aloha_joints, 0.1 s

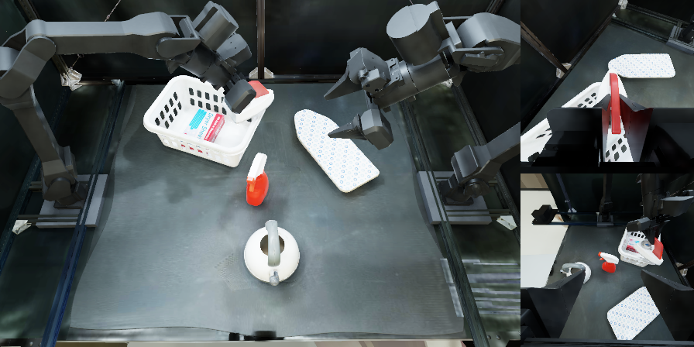R joints -1 69 73 -44 1 -1, 12 -123 302, 4 77 -64, 100 -3 2, 86. L joints 21 99 85 -37 -4 -6, 183 44 202, 29 -56 -78, -88 -48 1, 8. Camera -420 12 777, 54 0 -84, -1 -100 0
[0.364, 1.732, 1.489, -0.651, -0.066, -0.100, 0.09, -0.010, 1.206, 1.281, -0.774, 0.025, -0.015, 1.00]

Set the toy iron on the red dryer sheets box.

[0.377, 1.567, 1.254, -0.608, -0.199, -0.281, 0.00, -0.010, 1.206, 1.281, -0.774, 0.025, -0.015, 1.00]
